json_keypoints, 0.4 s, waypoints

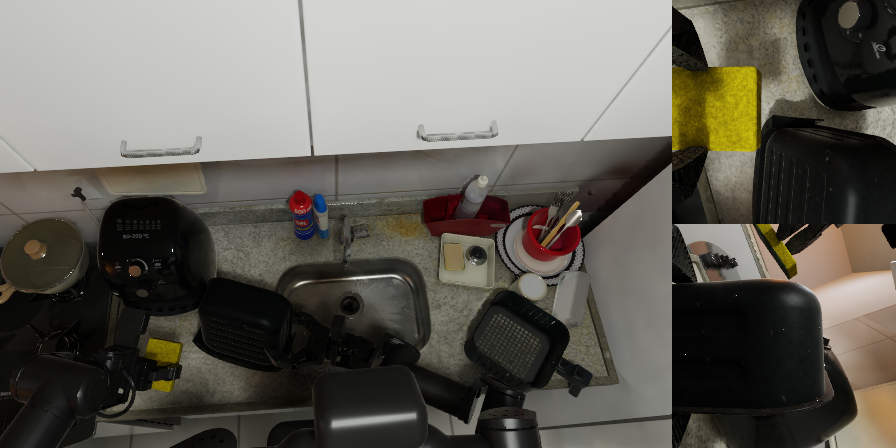R 322 206 136, 29 95 -4, 90 -29 -34, 92. L 239 428 235, 26 -6 -97, -24 -97 -1, 65. Camera 40 38 1377, 42 -2 -91, -6 -100 0
{"right": {"points": [286.7, 91.3, 140.3, 272.0, 222.1, 154.4, 372.1, 189.6, 116.6]}, "left": {"points": [208.9, 435.4, 351.2, 229.2, 387.2, 235.1, 249.8, 469.5, 235.6]}}

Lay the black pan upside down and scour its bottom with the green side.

{"right": {"points": [287.9, 87.3, 139.4, 273.4, 215.1, 156.2, 358.3, 192.7, 111.9]}, "left": {"points": [208.8, 435.2, 351.0, 230.6, 392.6, 235.0, 248.4, 463.9, 235.4]}}
